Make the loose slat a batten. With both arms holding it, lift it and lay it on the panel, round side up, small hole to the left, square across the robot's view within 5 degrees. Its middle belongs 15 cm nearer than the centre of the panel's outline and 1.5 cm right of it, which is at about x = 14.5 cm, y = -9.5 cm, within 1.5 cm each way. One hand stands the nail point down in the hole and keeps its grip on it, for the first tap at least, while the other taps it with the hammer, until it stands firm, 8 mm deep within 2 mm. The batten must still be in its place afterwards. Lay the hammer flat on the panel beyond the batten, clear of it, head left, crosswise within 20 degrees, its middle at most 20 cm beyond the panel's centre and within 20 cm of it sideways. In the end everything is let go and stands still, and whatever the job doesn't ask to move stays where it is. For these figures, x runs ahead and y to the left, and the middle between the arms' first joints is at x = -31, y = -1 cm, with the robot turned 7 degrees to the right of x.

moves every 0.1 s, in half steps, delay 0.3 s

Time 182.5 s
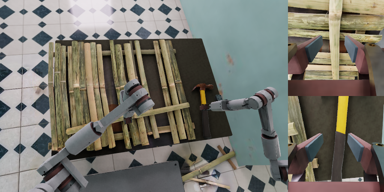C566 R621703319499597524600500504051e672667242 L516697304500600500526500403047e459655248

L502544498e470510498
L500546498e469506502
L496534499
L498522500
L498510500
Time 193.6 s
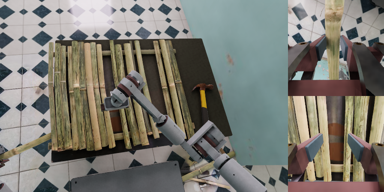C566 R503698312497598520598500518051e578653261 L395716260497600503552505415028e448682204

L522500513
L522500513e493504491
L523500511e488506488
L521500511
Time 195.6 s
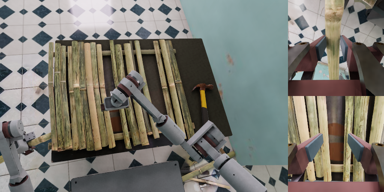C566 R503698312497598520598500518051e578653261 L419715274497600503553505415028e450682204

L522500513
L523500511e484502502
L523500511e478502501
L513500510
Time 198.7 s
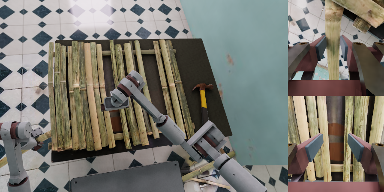C566 R503698312497598520598500518051e578653261 L422715275499600505559505420028e442683201

L454500467
L454500467
L454500469
L452500467e490500484
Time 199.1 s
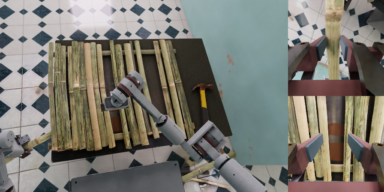C566 R503698312497598520598500518051e578653261 L412715267499600505560505420028e435684196

L452500467e501500490
L456500467
L458500470e508500499
L458500470e489500492
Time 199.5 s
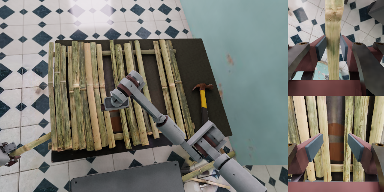C566 R503698312497598520598500518051e578653261 L402716260499600505559505419028e433685192

L454500467
L454500469e472500482
L454500469e468500481
L453500465
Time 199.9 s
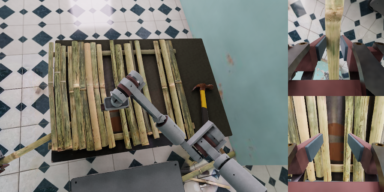C566 R503698312497598520598500518051e578653261 L392716253499600505559504420028e434685191

L458498470
L460498472
L478500485
L494500497e503500507
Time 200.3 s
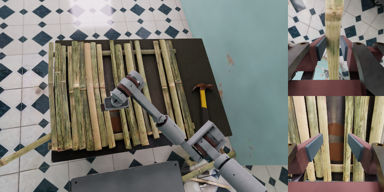C566 R503698312497598520598500518051e578653261 L383716246499600505560504420028e430685188

Le507500509
hold
hold
hold
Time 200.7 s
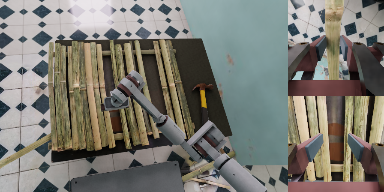C566 R503698312497598520598500518051e578653261 L380716244499600505559504420028e428685187

L485498490
L471498480498500502490
L458498470
L452498467
L449498464e483496493
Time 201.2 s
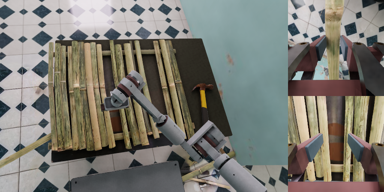C566 R503698312497598520598500518051e578653261 L377716243499600505560504420028e427684186

L449498464500500502490e484496496
L458498468
L464498472
L483498489503498496490
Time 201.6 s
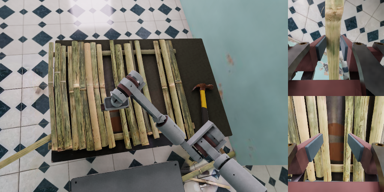C566 R503698312497598520598500518051e578653261 L367716235498600504559504420028e422684184

L501496504509496491490
L508494511517496482490
L512492516522494477490e508496542
L519492525524492475490e515496549
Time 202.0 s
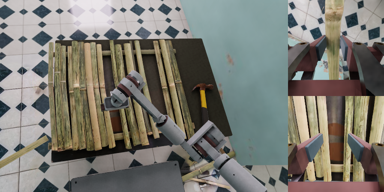C566 R503698312497598520598500518051e578653261 L362715232501600507560505420028e420683184

L531496535526492474490
L548504547526492474490
L564510558526492474490
L572510561526492474490
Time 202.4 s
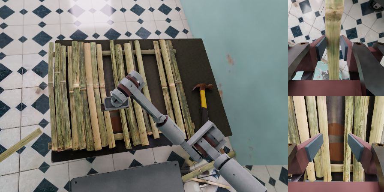C566 R503698312497598520598500518051e578653261 L367714237519595525565507424028e423682192

L574510563526494474490
L572512561526494474490
L572512561524492473490
L572512561524492473490
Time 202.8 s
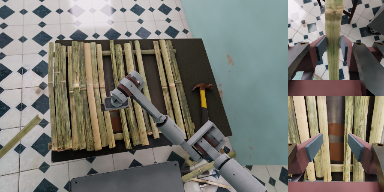C566 R503698312497598520598500518051e578653261 L382716250535583544570507429028e432682199

L572512561526494474490
L572512559526494474490
L572510559524492473490
L572516559524494475490
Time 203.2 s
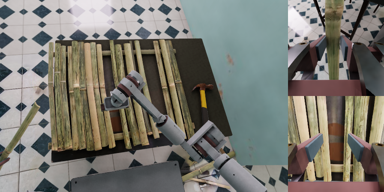C566 R503698312497598520598500518051e578653261 L397719264548564560575506434028e444681205

L570524559524494477490
L567526554520494477490
L565524550520496477490e527498492
L549518538514496484490e518500488
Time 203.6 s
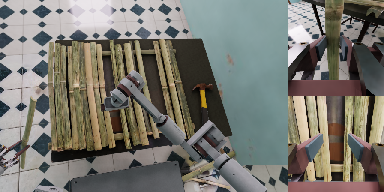C566 R503698312497598520598500518051e578653261 L412722277554542573579504439028e454679207

L537516524510498489490
L518508513505498495490
L504502503
hold
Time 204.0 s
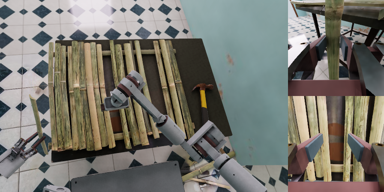C566 R503698312497598520598500518051e578653261 L423727286556526579581500442028e459679207

hold
hold
L487496490497502504490
L475490478493504507490
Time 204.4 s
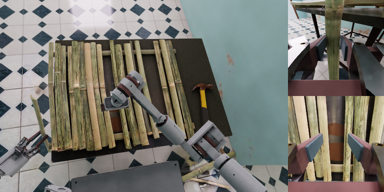C566 R503698312497598520598500518051e578653261 L424727286556525579581500442028e459679207

L455482463486504514490
L442478453483506520490
Re508494513 L433476448480506523490
Re510494516 L429474445478506525490
R501500504 L427478447478506527490e448514470
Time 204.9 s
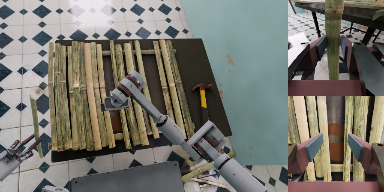C566 R503698312497598520598500518051e578652262 L416723279556537574579502439028e455680206

L423484448478506527490e440514467
R492500497502492502500 L423488444476508527490
R484500498503484507500 L421486448474508528490
R476500499507472509500 L421486448476508529490
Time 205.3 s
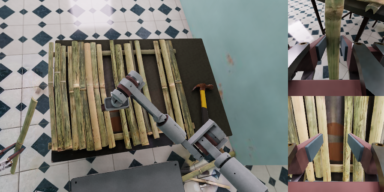C566 R503699312497598520598499518051e579653263 L400719267550559563575506435028e444682202

R470500498510464512500 L423484448476508527490
R462502496512458514500 L423484448476508529490
R456502494514450516500e545516513 L421484448476508529490
R456502494514450516500e546514515 L423484446474506526490
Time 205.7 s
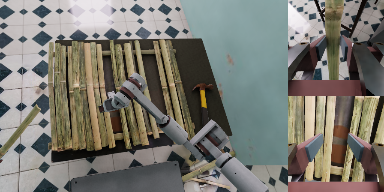C566 R498698312486596523592504538051e583655263 L383716255539579547570508429028e431682197

R458506496514450514500 L421484446476506529490
R453510493514450516500 L438490455476508529490
R451512493514450516500 L455494463474508526490
R449518492514450514500 L471498476476508525490
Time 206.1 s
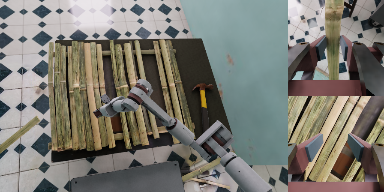C566 R487698311464590524569508572051e591658264 L366713244522593529564508424028e419681192

R445522492512452516500 L486504484478508525490
R449522490510456514500 L496504489483506518490
R454522493510462512500 L499502494491504509490
R464516495507472509500 L498500498495502505490e509502509
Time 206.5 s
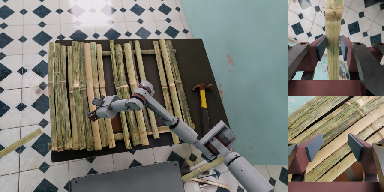C566 R474700310445582516534505594051e595660264 L359712237503600509558506419028e413681187

R477512495503482505500 L498500498495502505490e512502514
R488506498502492502500
hold
hold
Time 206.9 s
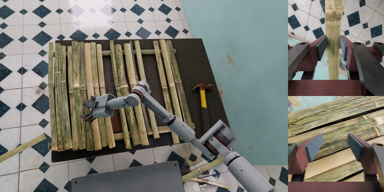C566 R466704309437577507511500599051e595660264 L358713236497600503557504418028e413681185

hold
L505506507500502498490
L512510514499502496490
L514510514498504498490
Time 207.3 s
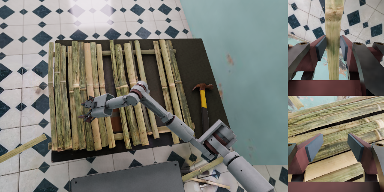C566 R466704308436577507510500599051e594660264 L358713236497600503556504418028e414681186

L514508516498504498490
L516506516e515502520
L517502519500502500490e519502521
L519500519
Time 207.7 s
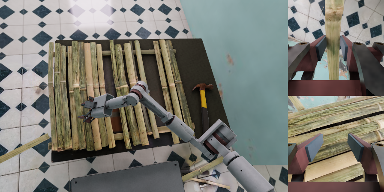C566 R466704308436577507510500599051e594659265 L361715239500600502554502416028e415682188

L516500516500502500490
L509500509
hold
hold
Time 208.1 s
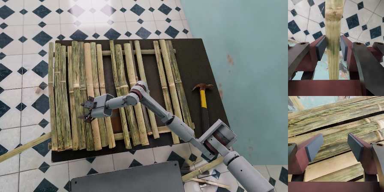C566 R466704308436577507510500599051e594659265 L365715243500600502553502415028e417682191

hold
L511500506
L522500513499500504490
L530500518
L536500519498502502490
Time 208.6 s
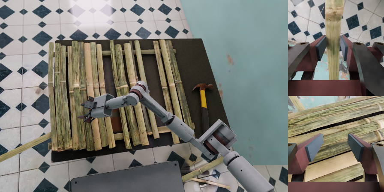C566 R466704308436577507510500599051e594659265 L366715243500600502553502415028e419682191

L535498521
L533498521e531502523
L533498521500500502490e535502523
L535498523
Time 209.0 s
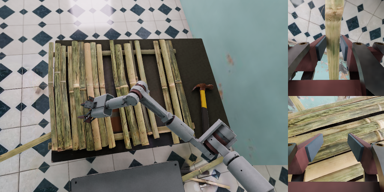C566 R466704308436577507510500599051e594659265 L373715248497600501553502415028e423683193

L535498521
L535498521498500502490
L535500521
L535502521
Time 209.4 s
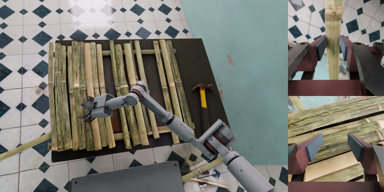C566 R466704308436577507510500599051e594659265 L380714252496600501553502415028e429683197

L534500519
L536500519e536498519
L535500521e538498520
L537500524
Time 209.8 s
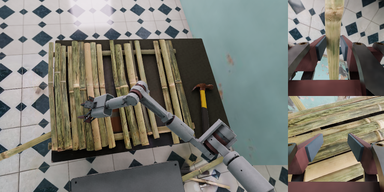C566 R466704308436577507510500599051e594659265 L387714256496600499553502415028e434683200

L533502521
L532502519
L523500511
L513500506
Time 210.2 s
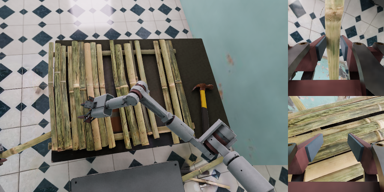C566 R466704308436577507510500599051e594659265 L394714261496600500553502415028e440683203

L509500505
L509500505
L509500505
L509500507
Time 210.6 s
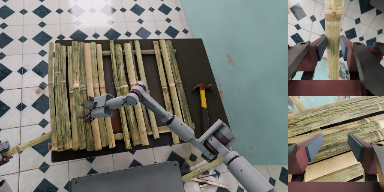C566 R466704308436577507510500599051e594659265 L398714262496600500553502415028e442682204

L511500508
L511500506
L506500503e493502495
Le489502494
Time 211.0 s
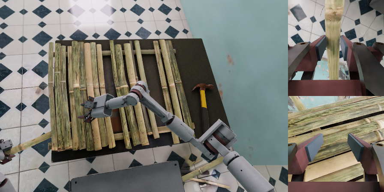C566 R466704308436577507510500599051e594659265 L400714264496600499553502415028e443682204

hold
hold
hold
R506500499496508497500 L502500502
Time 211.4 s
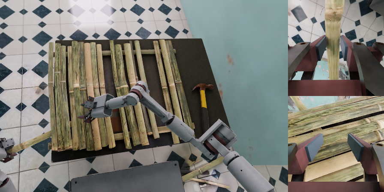C566 R466704308436577507510500599051e594659265 L401714265496600500553502415028e443682204

R510500499495516495500 L501500506
R518500499493528491500 L503500507
R525502498490536488500 L505500507
R527500496488542486500 L509502507
R531500496486548484500 L511502508
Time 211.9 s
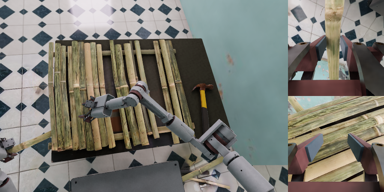C566 R469704309441580512525504597051e593659264 L401714265496600499553502415028e443682204

R529498496486548486500 L511500508
R529498496486548486500 L511500508e494502497
R529500494486548484500 L513500508e490502497
R529498496486548484500 L511500508
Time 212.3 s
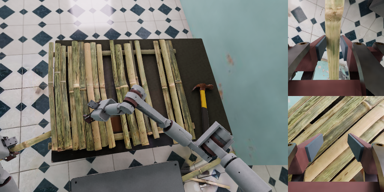C566 R476705309457588522558509581051e589659262 L403714266496600499553502415028e443682205

R529498496486548484500 L511500508
R529498494486550484500 L511502508
R527498496488544486500e465468507 L511502508
R523498497488538488500e470468510 L511500508
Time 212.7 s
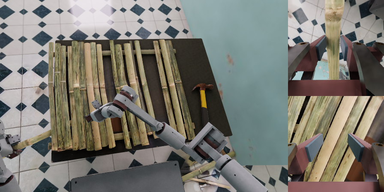C566 R484706308478595524586507551051e580655261 L405714269496600500553502415028e443682205

R518498501491528491500 L505500505
R512498498495520493500 Le487502494
R506500499497510495500 Le485502494
hold
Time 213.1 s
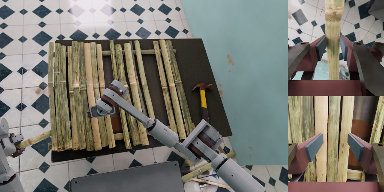C566 R489706307494598520597501523051e573649261 L407715269496600499553502415028e444682205

hold
hold
hold
L506500503
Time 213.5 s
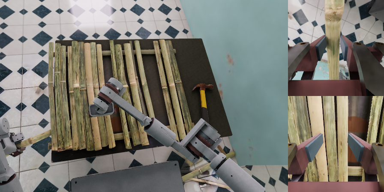C566 R490706307497598518598499518051e571648261 L407714270496600500553502415028e443682205

L511500508
L511500508
L511500508
L513500508502500498490
L513500508e490502497
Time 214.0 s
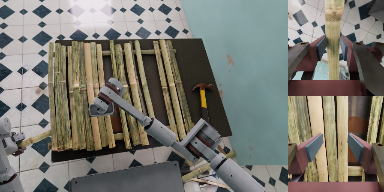C566 R490706307497598518598499518051e571648261 L409715271496600500553502415028e443682205

L511502508e486502498
L509502507
L511500508
L513500508
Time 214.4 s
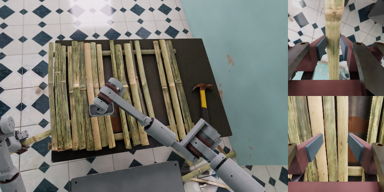C566 R490706307497598518598499518051e571648261 L412714273496600501553503415028e444682206

L513500510
L511500510
L505500505e488500500
Le486502498
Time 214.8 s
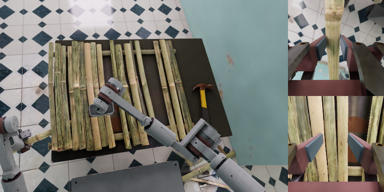C566 R490706307497598518598499518051e571648261 L414715274497600500553502415028e443682206

hold
hold
hold
R494498499503492505500 L495500495501500496490
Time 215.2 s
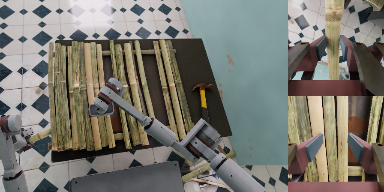C566 R490706307497598518598499518051e572648261 L415715275497600501553502415028e443682206

R488500500505482507500 L489500490503500492490
R482500501509472509500 L480500487
R477500503512464512500 L474500484
R473502502512458514500 L474498482
R469500504514452514500 L474498482
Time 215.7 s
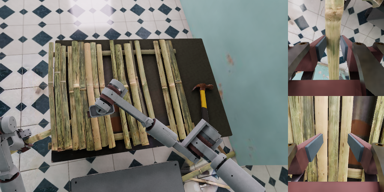C566 R487705307489597522595503532051e575650261 L413715274500600502553502415028e442682205

R469500504516450516500 L474500482
R469500504514452516500 L474500482
R471502504514452514500 L474498482
R469500502516450516500 L474498482
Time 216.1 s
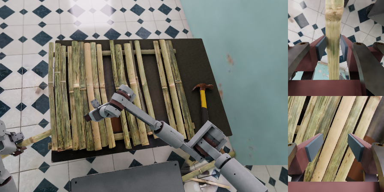C566 R479704308469592525575508565051e583656262 L407714270500600502553502415028e438683203

R471500502514452516500 L474500482
R471502504514452514500 L474500482
R473502504512458514500 L474498482500500502490
R477502503510464512500 L474498482
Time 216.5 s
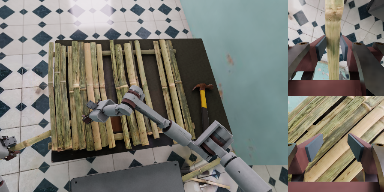C566 R471703308449584518543506590051e591659264 L402714266500600502553502415028e435683201

R484500502509472509500 L474500482
R490500503505480507500 L474500482e500500498
R495502503502490502500 L485498490e506500503
hold
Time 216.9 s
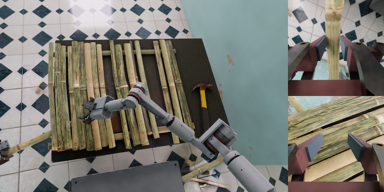C566 R466704307437577508514501599052e594659266 L397714262499600502553502415028e433683199

hold
hold
hold
L493502517500508500490
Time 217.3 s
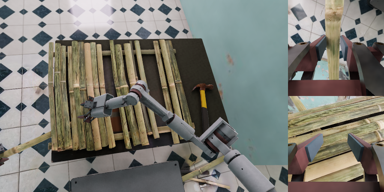C566 R465704308436577506510500599052e595658266 L394714260499600502553502415028e431683200

L485504534498514502490
L476502555498520502490
L469500570498524500490
L471498575498526500490
L475498577500528500490
L480498580500528500490
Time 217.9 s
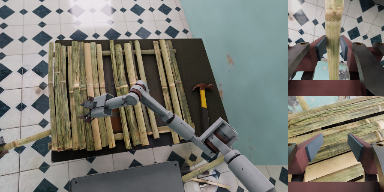C566 R465704308436577506510500599052e595658266 L391715272500600501540501408028e425680206

L484498581498526500490
L490498581498526500490
L494496580498528500490
L500496581498528502490
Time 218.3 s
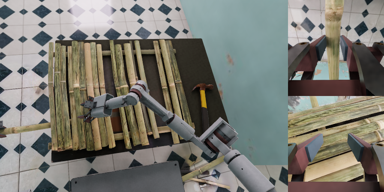C566 R465704308436577506510500599052e595658266 L386715289500600500519500402028e416674217

L506498582498526502490
L512498581498528500490
L517496579500528500490e482450554
L523496576500526500490e488450555
